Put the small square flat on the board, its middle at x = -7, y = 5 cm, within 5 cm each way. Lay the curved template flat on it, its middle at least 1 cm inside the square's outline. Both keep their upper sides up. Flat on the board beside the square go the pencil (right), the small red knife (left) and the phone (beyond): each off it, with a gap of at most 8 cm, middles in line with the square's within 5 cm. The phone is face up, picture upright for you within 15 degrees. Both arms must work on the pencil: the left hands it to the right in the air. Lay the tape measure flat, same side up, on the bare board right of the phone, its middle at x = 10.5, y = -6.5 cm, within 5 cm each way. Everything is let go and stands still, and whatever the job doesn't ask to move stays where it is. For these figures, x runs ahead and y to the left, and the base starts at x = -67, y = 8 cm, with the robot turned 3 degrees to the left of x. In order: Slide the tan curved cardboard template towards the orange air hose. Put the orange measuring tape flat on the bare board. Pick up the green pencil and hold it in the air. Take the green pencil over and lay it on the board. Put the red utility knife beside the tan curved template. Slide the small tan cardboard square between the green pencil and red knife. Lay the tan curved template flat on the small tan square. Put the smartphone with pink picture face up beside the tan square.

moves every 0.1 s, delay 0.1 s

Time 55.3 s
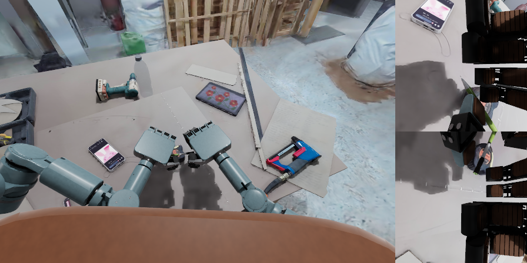C551 R502645345501600508514508401036e588620256 L475650345479597508492491599005e408592303 E500552

R500506503
R500506502
R499506501
R499505501
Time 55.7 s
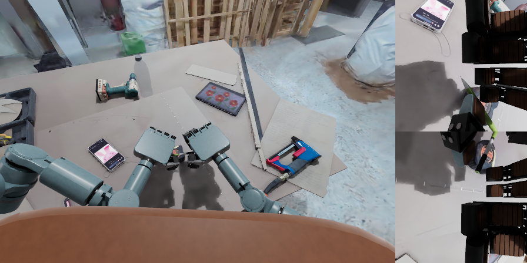C551 R502647346501600508514508401036e588619258 L475650345479597508492491599005e408592303 E500552

R500504501
R500504502
R500504502
R500504501
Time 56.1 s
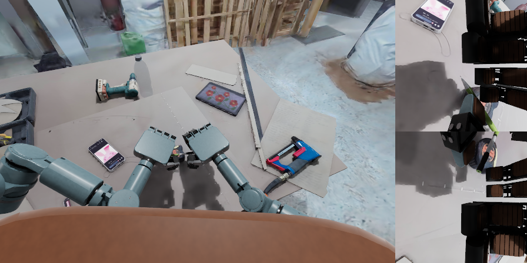C551 R502648347501600508514508401036e588618259 L475650345479597508492491599005e408592303 E500552

R500504500
R500502500
R500502501
R499503501
